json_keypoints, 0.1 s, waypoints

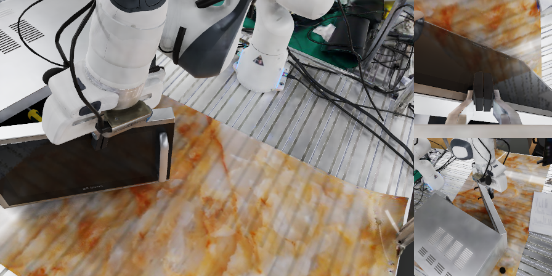R 621 -106 242, 11 -22 -97, 94 -31 18, 0. Camera 890 200 784, -57 -22 -79, -50 86 13
{"arm": {"points": [608.0, -80.2, 358.2, 612.0, -103.0, 240.0, 630.7, -109.2, 243.5]}}

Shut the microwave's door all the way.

{"arm": {"points": [571.0, -107.9, 369.3, 568.5, -128.3, 250.6, 587.6, -133.7, 252.9]}}
